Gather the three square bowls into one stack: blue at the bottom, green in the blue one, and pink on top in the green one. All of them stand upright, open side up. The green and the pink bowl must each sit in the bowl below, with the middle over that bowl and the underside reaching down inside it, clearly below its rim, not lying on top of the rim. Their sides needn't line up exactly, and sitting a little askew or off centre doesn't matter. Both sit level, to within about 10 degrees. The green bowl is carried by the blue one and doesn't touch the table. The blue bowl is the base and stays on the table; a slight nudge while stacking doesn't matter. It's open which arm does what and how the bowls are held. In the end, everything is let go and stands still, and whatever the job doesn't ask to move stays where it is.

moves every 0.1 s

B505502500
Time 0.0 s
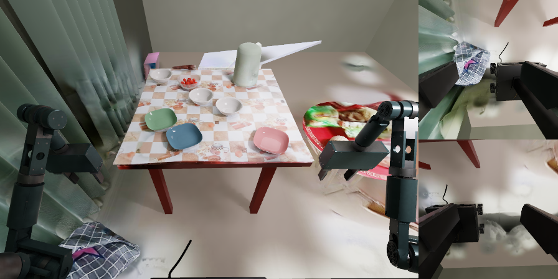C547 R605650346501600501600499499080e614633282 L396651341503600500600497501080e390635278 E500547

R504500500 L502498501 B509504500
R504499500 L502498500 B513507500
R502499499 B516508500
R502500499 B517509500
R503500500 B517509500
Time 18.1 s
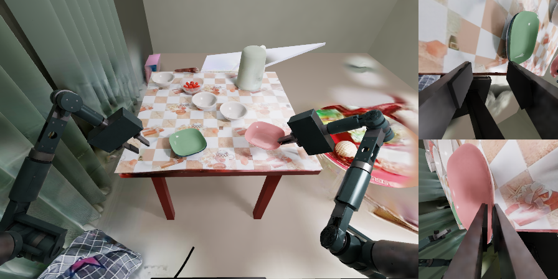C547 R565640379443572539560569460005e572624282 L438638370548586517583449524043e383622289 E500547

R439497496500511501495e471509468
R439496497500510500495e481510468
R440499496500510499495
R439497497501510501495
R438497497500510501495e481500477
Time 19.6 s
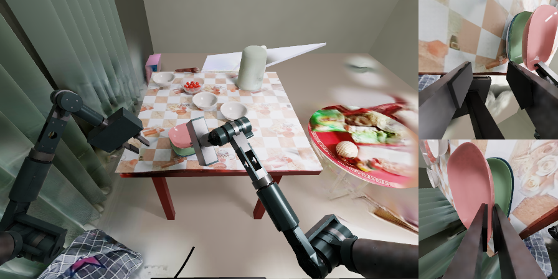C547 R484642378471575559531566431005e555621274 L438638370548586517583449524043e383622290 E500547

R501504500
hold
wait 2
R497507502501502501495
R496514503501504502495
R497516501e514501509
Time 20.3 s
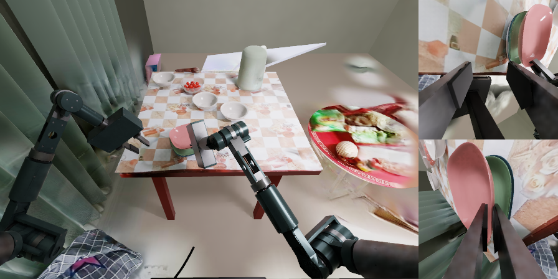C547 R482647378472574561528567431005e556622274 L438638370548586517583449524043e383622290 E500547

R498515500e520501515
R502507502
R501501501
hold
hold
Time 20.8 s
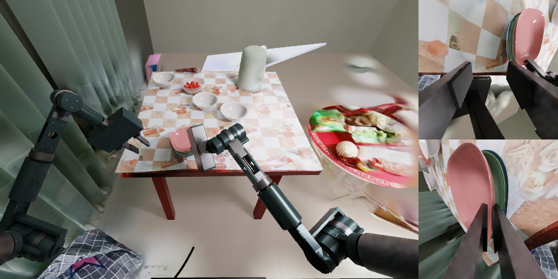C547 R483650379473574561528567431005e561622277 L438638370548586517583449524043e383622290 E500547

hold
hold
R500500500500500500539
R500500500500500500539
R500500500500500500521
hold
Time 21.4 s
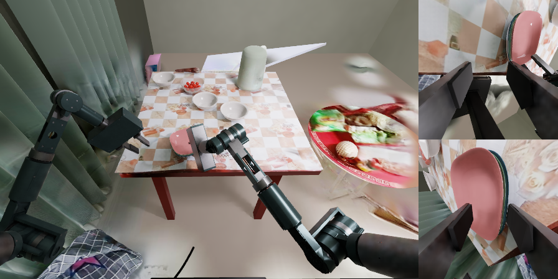C547 R483650379473574561528567431043e561622277 L438638370548586517583449524043e383622290 E500547

hold
hold
R503493493
R506485487
R506476486e516500510
R506472485e518497516
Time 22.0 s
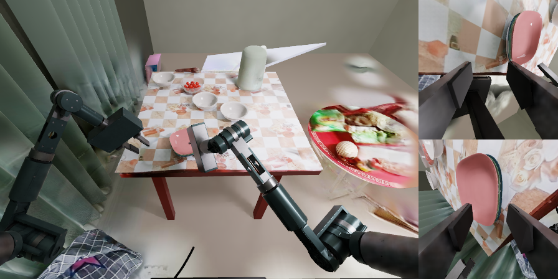C547 R485642373472575560528566431043e564623278 L438638370548586517583449524043e383622290 E500547

R507475491
R504479494
R501489497e506496509
R500497500e506497508
hold
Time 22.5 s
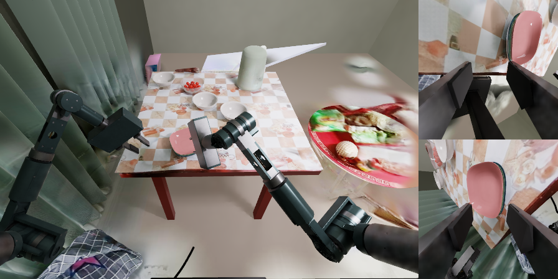C547 R486635371472574561528567431043e567621282 L438638370548586517583449524043e383622290 E500547

hold
hold
hold
hold
hold
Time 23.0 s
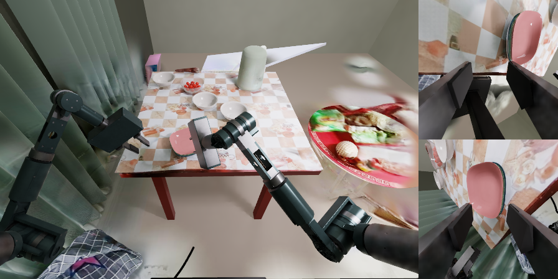C547 R486635371472574561528567431043e567621282 L438638370548586517583449524043e383622290 E500547

hold
hold
hold
hold
hold
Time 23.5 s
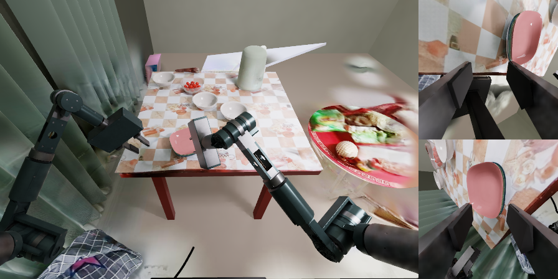C547 R486635371472574561528567431043e567621282 L438638370548586517583449524043e383622290 E500547

hold
hold
hold
hold
hold
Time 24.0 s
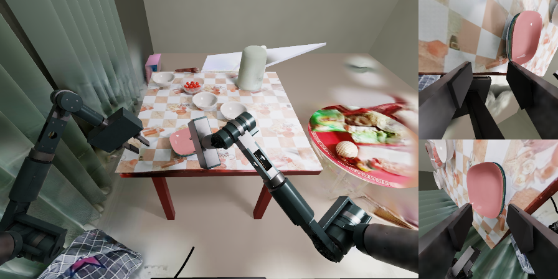C547 R486635371472574561528567431043e567621282 L438638370548586517583449524043e383622290 E500547

done
